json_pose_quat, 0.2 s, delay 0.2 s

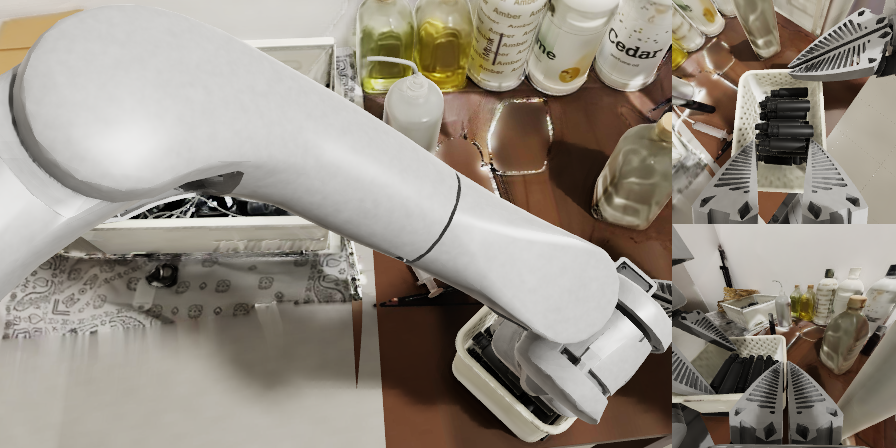R 332 -361 100, 67 53 -52, 59 -80 -6, 5. L 272 -241 86, 22 -16 -96, -78 -62 -7, 89. Camera 67 -3 894, 44 -5 -90, -11 -99 0
{"right": {"position": [0.332, -0.361, 0.100], "rotation": [0.177, -0.833, -0.258, -0.456], "gripper": 0.005}, "left": {"position": [0.272, -0.241, 0.086], "rotation": [0.023, 0.889, -0.438, 0.133], "gripper": 0.089}}

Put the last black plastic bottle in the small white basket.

{"right": {"position": [0.330, -0.361, 0.098], "rotation": [0.179, -0.834, -0.257, -0.453], "gripper": 0.024}, "left": {"position": [0.268, -0.239, 0.096], "rotation": [0.025, 0.890, -0.436, 0.131]}}
